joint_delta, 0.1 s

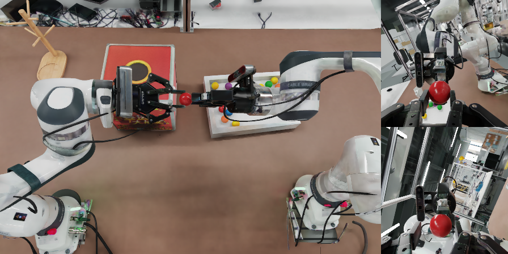R joints 78 -28 -28 -154 132 124 -84, 238 -20 474, -1 98 20, 34 19 -92, 52. L joints -16 -36 -34 -147 -115 128 132, 241 13 472, 1 -98 -20, -94 5 -33, 34. Camera -73 23 1027, 38 -5 -92, -9 -100 2

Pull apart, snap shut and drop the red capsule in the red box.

R500510504505503497498499 L500500500500500500500466
